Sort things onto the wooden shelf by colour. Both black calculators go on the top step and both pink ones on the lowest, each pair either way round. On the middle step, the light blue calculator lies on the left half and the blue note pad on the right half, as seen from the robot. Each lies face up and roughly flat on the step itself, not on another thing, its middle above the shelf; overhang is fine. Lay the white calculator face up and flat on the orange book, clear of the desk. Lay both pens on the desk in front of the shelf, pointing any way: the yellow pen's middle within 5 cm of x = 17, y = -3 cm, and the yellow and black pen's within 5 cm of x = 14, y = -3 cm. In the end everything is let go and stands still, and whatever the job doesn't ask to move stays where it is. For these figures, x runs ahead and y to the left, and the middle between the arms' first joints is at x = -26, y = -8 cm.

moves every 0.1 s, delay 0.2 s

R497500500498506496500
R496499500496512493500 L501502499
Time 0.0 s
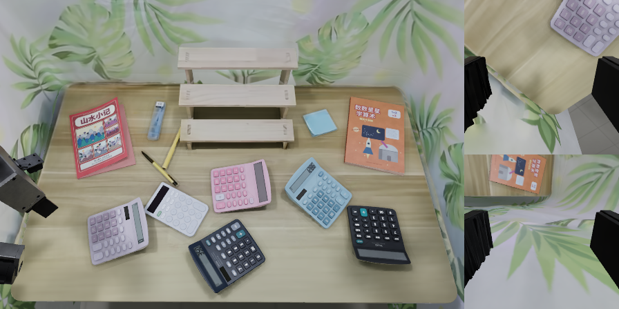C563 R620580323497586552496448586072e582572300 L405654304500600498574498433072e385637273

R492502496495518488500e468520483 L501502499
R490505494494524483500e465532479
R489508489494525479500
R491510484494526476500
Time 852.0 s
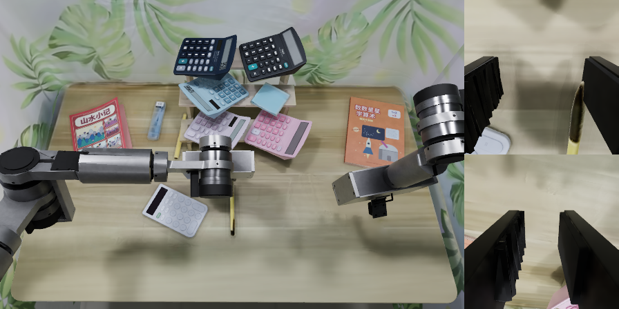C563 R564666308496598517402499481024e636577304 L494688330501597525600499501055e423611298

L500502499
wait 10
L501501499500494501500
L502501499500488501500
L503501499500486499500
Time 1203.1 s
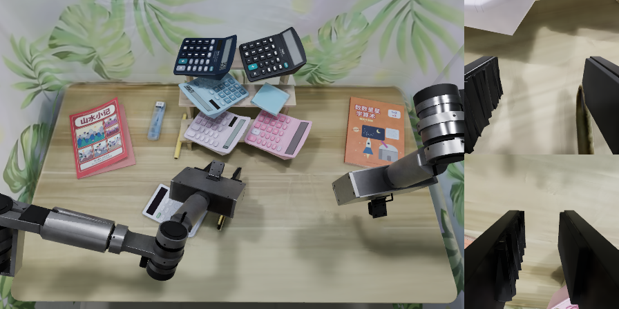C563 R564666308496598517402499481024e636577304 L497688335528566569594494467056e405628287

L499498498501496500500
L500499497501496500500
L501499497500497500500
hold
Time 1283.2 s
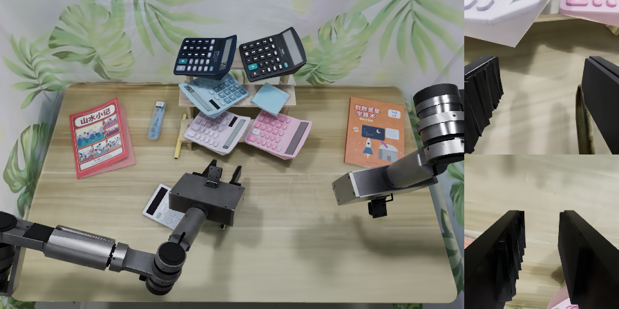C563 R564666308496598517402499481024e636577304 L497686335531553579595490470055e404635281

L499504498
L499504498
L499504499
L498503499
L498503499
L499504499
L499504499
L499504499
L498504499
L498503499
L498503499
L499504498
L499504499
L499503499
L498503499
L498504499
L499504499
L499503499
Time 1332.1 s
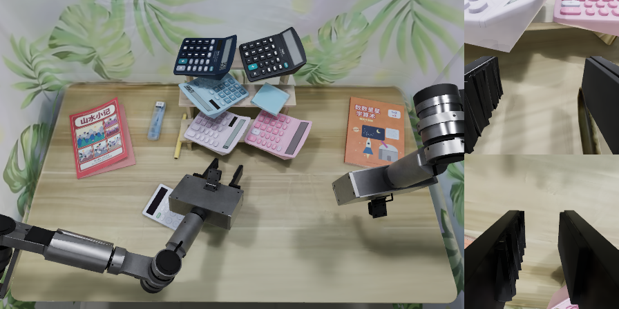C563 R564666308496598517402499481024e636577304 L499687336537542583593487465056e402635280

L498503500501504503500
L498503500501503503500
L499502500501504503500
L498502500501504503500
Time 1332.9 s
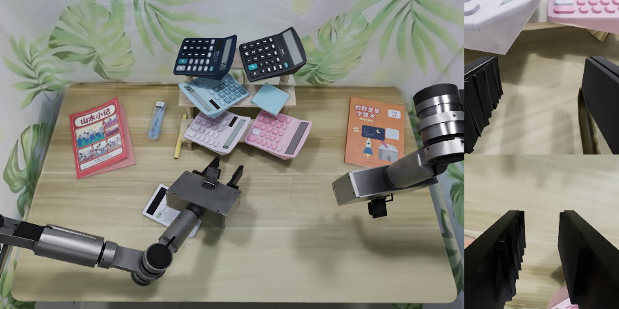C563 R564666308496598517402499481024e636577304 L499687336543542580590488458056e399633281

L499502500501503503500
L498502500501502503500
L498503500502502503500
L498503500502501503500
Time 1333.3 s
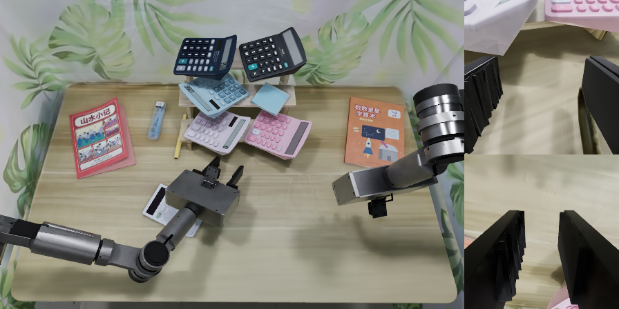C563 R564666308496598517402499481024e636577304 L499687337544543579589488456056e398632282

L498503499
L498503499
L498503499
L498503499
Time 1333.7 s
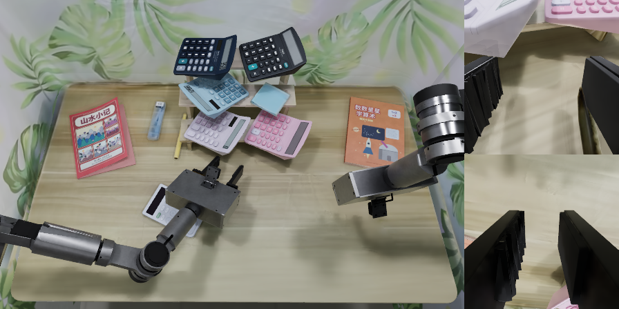C563 R564666308496598517402499481024e636577304 L499687337544542579589489456056e398632282

L498503500
L498503499
L498503499
L498503500501502502500
L498502499501502502500
L498502499501501503500
L498503499501501503500
L498503499501501503500
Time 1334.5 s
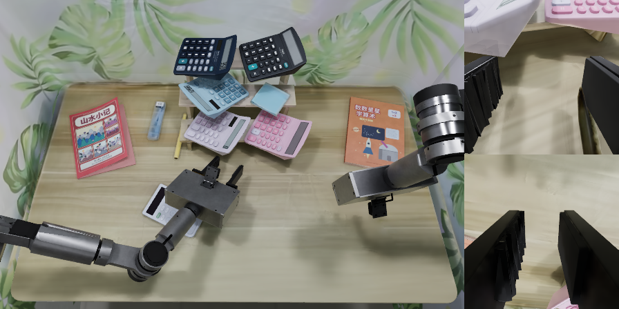C563 R564666308496598517402499481024e636577304 L499687337545542579589488456056e397632282

L498503499501501503500
L499503499501501503500
L498503499501500503500
L498503499500499502500
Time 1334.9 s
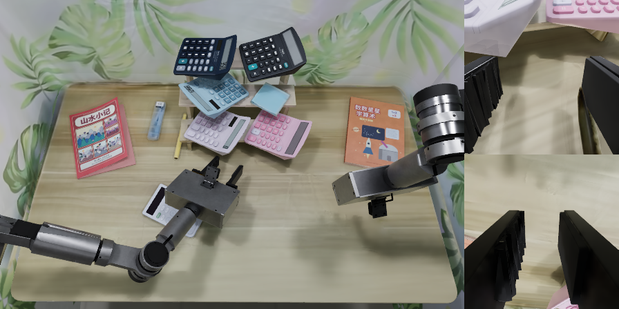C563 R564666308496598517402499481024e636577304 L499687337544542579589488457056e398632282

L499503499500499502500
L498503498
L498503498501499502500
L498503499501498502500
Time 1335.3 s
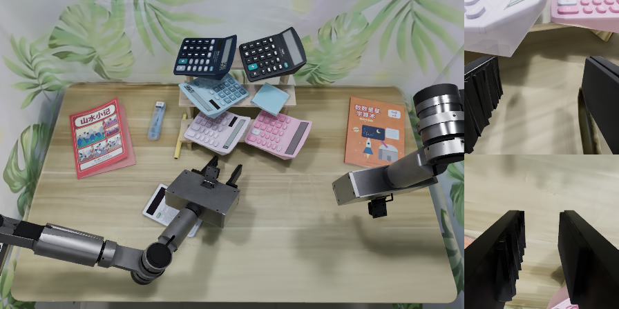C563 R564666308496598517402499481024e636577304 L498687337541542581591490459056e399633281

L499503498
L499503498500499502500
L498503498500498502500
L499503498500498501500
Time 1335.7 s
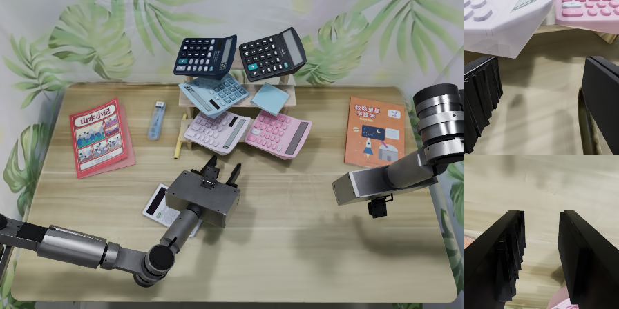C563 R564666308496598517402499481024e636577304 L497686338538541582592491462056e400633281

L499503498
L499503498499499501500
L498503498499498501500
L499503497
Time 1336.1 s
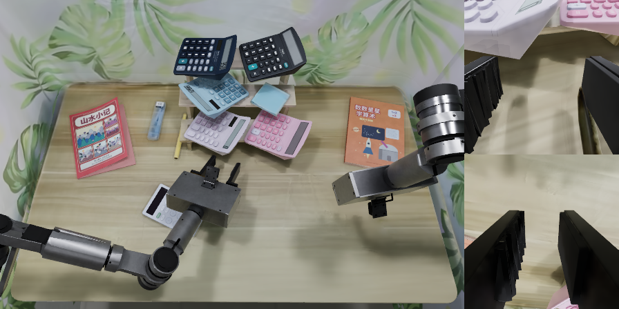C563 R564666308496598517402499481024e636577304 L497686338535542584593491465056e402635281

L500503497500499501500
L499503498500498501500
L500503498
L497513495498498502500e504506495
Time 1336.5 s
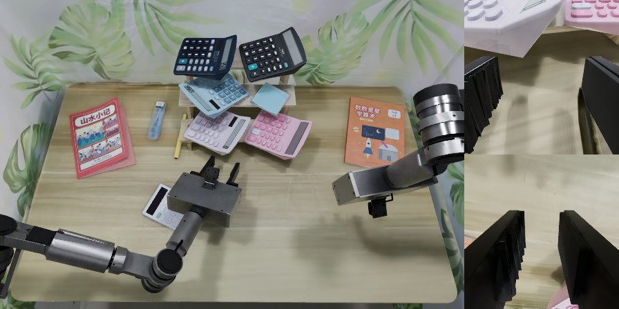C563 R564666308496598517402499481024e636577304 L496686338532542585594492468056e403636280

L499510494e505507495
L501504497500498501500
hold
L501501499501499500500
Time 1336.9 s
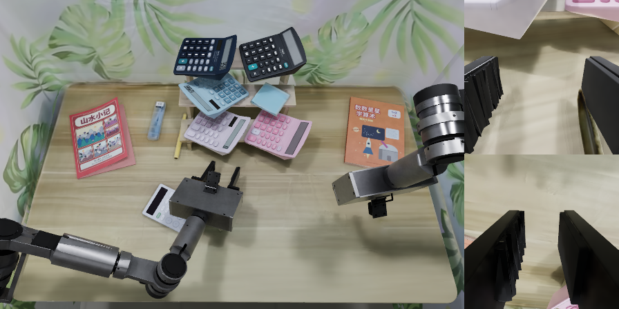C563 R564666308496598517402499481024e636577304 L496689336530544585595492471055e405637279

L499501499501498500500
L500501499500498500500
L500501500
L500502499
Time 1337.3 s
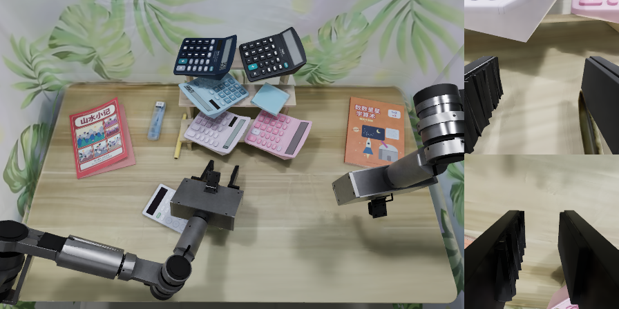C563 R564666308496598517402499481024e636577304 L496689336527543586596493474055e407638278

L500502499
hold
hold
hold
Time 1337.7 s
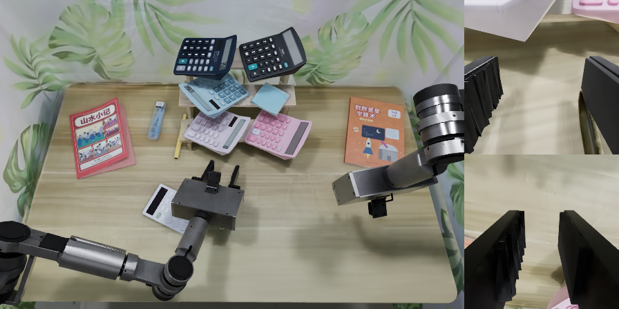C563 R564666308496598517402499481024e636577304 L496689336526543586596492475055e408638278

hold
L499502500
L499502500
hold
hold
L500502499
L500502499
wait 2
L499497500
L499493499
L500493499
L500492500
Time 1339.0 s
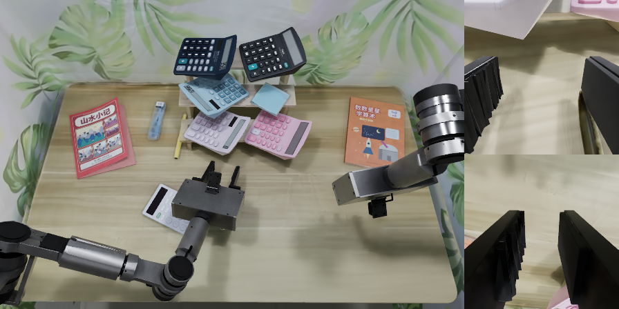C563 R564666308496598517402499481024e636577304 L496689336526544586596492475055e407638278

L500494499501503500500
L501495498502506499500
L499496497502509499500
L498497496502510499500
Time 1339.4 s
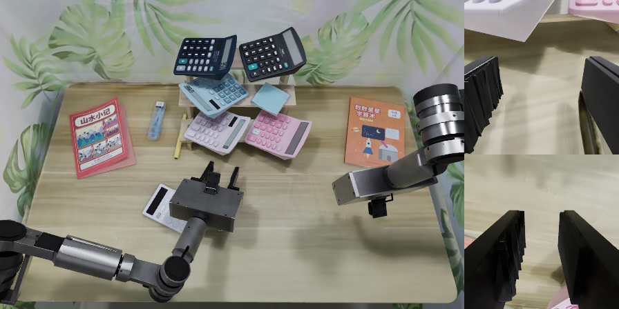C563 R564666308496598517402499481024e636577304 L496687335529544585596493472055e405637279

L497498497502507500500
L498499498502504500500
L499500498501504499500
L499501498501504500500
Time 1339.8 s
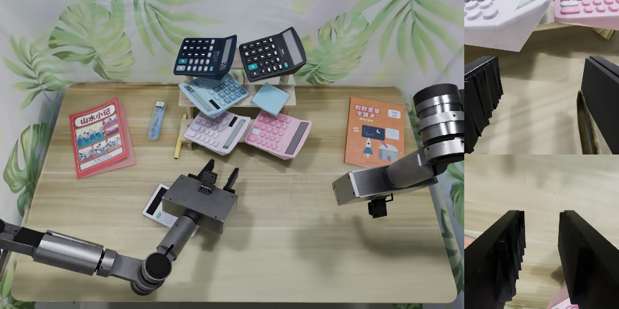C563 R564666308496598517402499481024e636577304 L496685334539540583591493460055e398634280

L499500499
L500501499
L500501499
hold
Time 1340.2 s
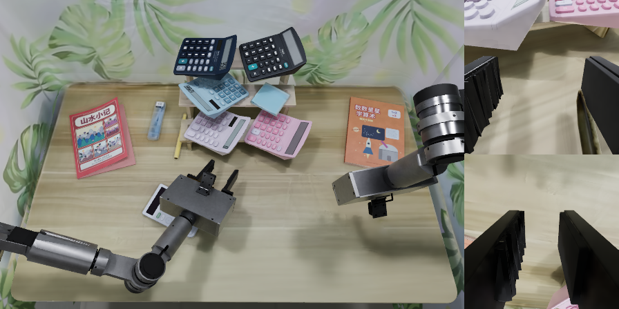C563 R564666308496598517402499481024e636577304 L496686334542540582590494457055e396633280

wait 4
L501501500
hold
hold
hold
L500503500
L500504501
L500503500
hold
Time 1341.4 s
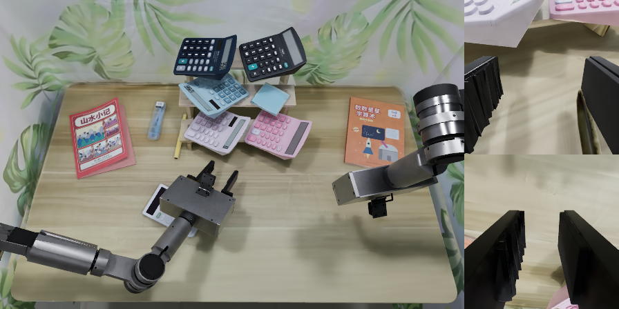C563 R564666308496598517402499481024e636577304 L496687334542539582590494456055e396634280

L500502500
L500502501
L500502500
L500502500
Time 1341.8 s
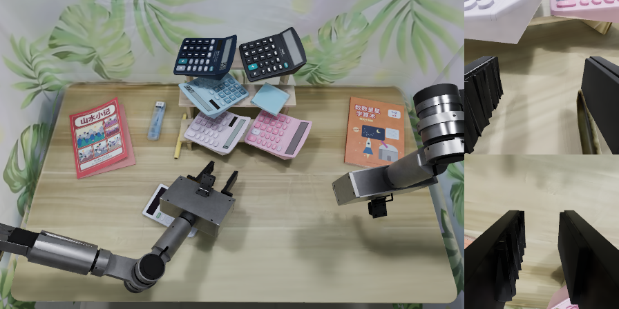C563 R564666308496598517402499481024e636577304 L496687334542539582590494456055e396634279

hold
hold
L500501500
L500502500
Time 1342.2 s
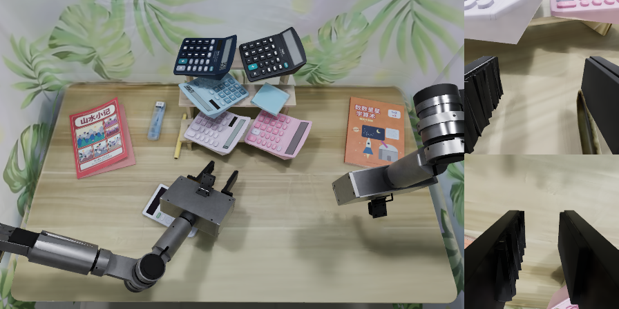C563 R564666308496598517402499481024e636577304 L496687334543539582590493457055e396634279

hold
L500501500500499500500
L499501500500498500500
L500502499500498500500
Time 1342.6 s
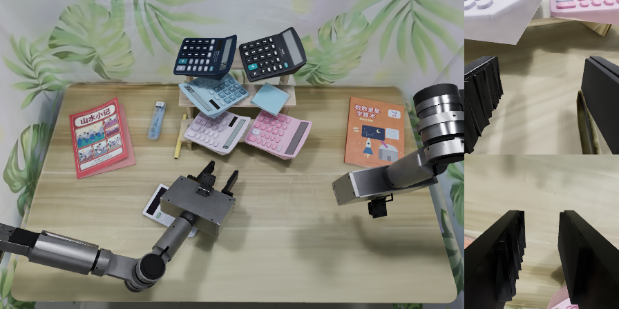C563 R564666308496598517402499481024e636577304 L496687334543538582590492457055e397634279

L500502499500498500500
L500502499500498500500
L499502499499498501500
L499502499499498501500
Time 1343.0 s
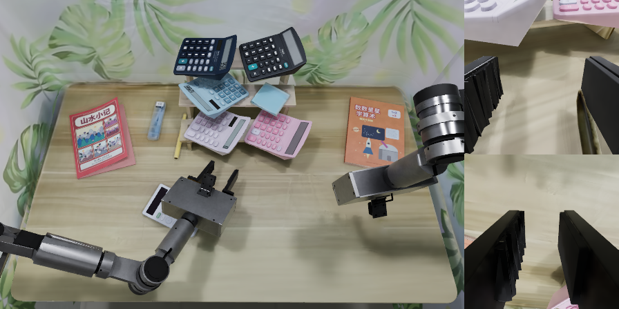C563 R564666308496598517402499481024e636577304 L496687334540538584591492460055e398635279

L500502499500498501500
hold
L500502499500498500500
L499502499
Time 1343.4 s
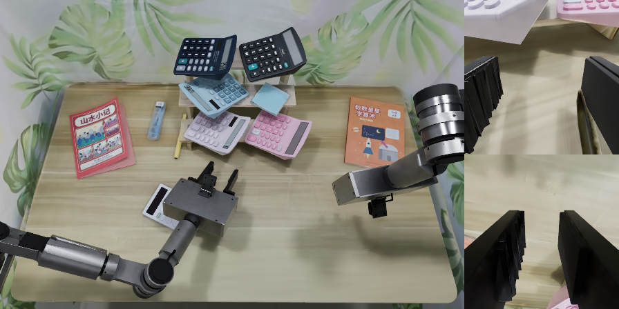C563 R564666308496598517402499481024e636577304 L496687334537538585593492463055e400636278

L500502499500498500500
L500503499
L500503499499498501500
L500513494498498503500e507507494
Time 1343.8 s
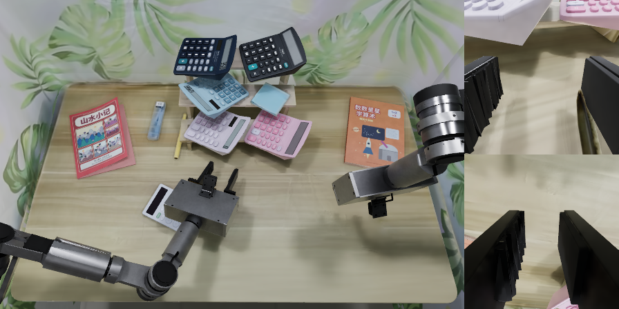C563 R564666308496598517402499481024e636577304 L496687334535538586594491466055e402637278

L503512493499498502500e509508494
L500503499
L500514494499498502500e508507495
L502509494499498502500e507506495
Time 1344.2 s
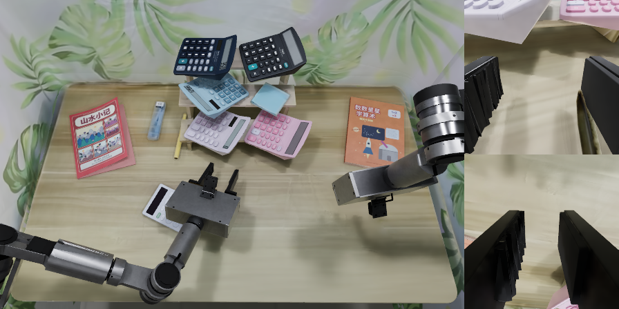C563 R564666308496598517402499481024e636577304 L495687334532538587595491469055e403638277

L502504497
L503520490498498503500e512510492
L502505497499498500500
L506522486497498503500e515513489
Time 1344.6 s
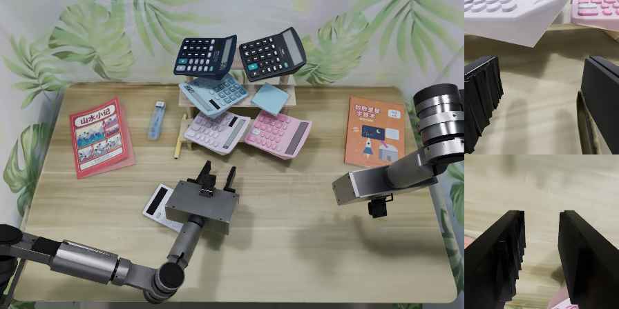C563 R564666308496598517402499481024e636577304 L494686335529537588596492472055e404639277

L502506496500498501500
L505521487498498504500e514513488
L509517484497499502500e512512488
L506522487498497504500e516515486
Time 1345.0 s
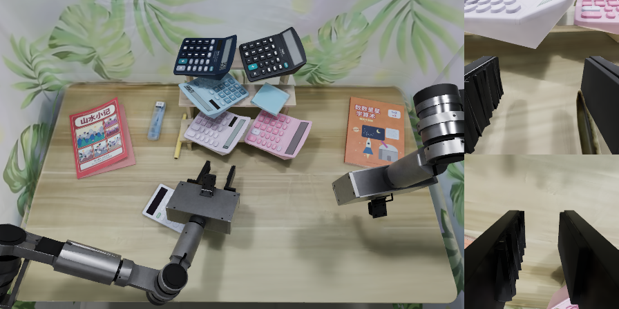C563 R564666308496598517402499481024e636577304 L494686335527537589596491475055e406639277

L508518485497500502500e511511489
L505521489498498504500e514513488
L504506495
L506525487497500504500e511511490
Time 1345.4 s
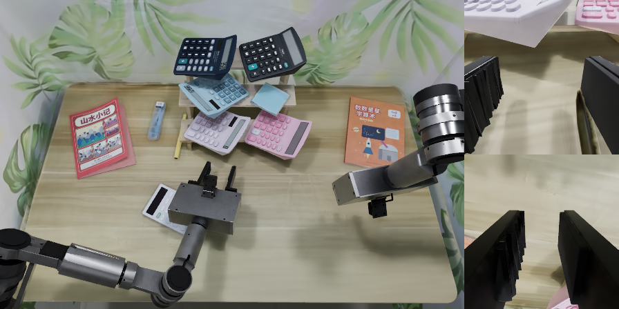C563 R564666308496598517402499481024e636577304 L494686335525537590597491477055e407641276

L508520485497502503500e507509491
L506524488498501505500e509510489
L507522485497502503500e507509490
L503506495
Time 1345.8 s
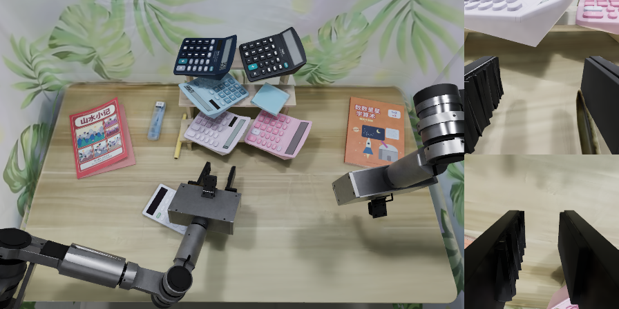C563 R564666308496598517402499481024e636577304 L494687335524537590597491478055e407640276

L500500500500500500500
L500500500
L499502503
hold
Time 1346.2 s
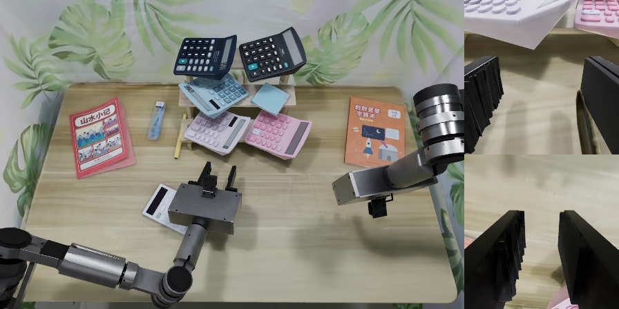C563 R564666308496598517402499481024e636577304 L494686335524537590597489479055e407640276

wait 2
L500499500
L500498500
L500497500
L500496500
L501497499500503501500
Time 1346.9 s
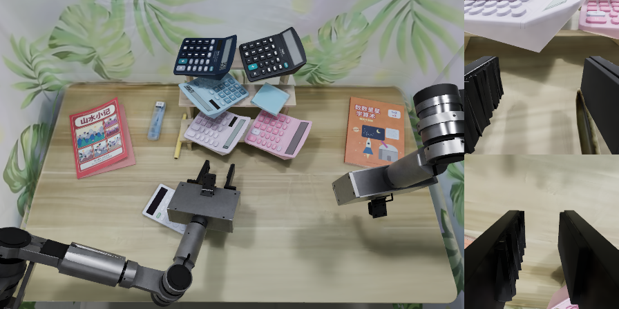C563 R564666308496598517402499481024e636577304 L493686336523536590597490479055e407640276

L503499498500506501500
L502499499500505500500
L501499498500504500500
L501500498500505500500
